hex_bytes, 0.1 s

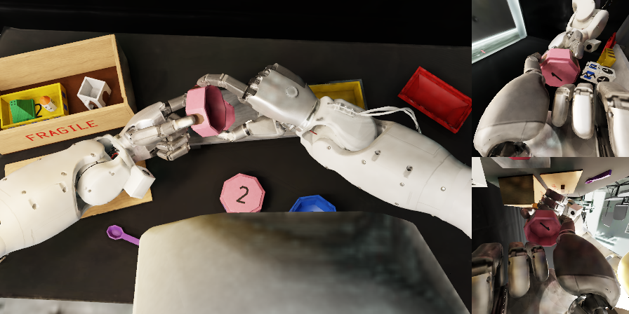R -33 610 280, -86 50 14, 26 64 -73, 83, tips -66 -43 201, -67 -142 202, -28 -75 100, -8 -78 93, 10 -86 82. L -58 613 263, 92 -38 -6, 31 66 68, 87, tips -59 48 197, -60 151 197, -26 77 97, -6 79 93, 13 86 84. Camera 783, 0 96 30, 100 0 0

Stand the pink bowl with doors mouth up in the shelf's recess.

80480A8048008008009418008008008008008008008008008008008008008008008087F68108108047F7183800800800800800800800800800800800800800800800
